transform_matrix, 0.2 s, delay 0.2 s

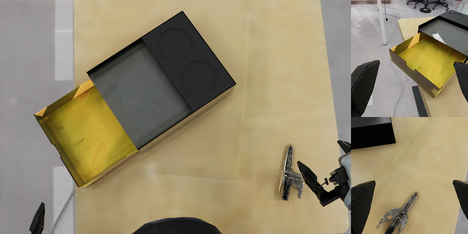R 177 -271 177, 74 29 -61, 33 -94 -4, 82. L 148 288 181, 91 -31 -26, -31 -95 4, 82. Camera 149 5 859, 19 -2 -98, -10 -99 0
right matrix: 0.583 0.332 0.741 0.177 0.174 -0.942 0.286 -0.271 0.793 -0.038 -0.608 0.177; gripper: 0.082
left matrix: 0.263 -0.313 0.912 0.148 -0.049 -0.949 -0.312 0.288 0.964 0.037 -0.265 0.181; gripper: 0.082

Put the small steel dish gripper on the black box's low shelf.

right matrix: 0.626 0.186 0.757 0.186 0.099 -0.982 0.159 -0.272 0.773 -0.025 -0.633 0.152
